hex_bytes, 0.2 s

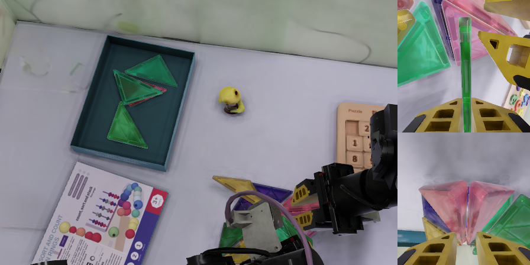R 157 764 161, -59 81 -4, 10 2 -99, 16. L 157 769 91, 59 73 34, 68 -68 27, 5. Camera 817, 0 94 35, 100 0 0

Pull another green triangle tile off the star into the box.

800800800800800800D148037FE7FC800800800FFF
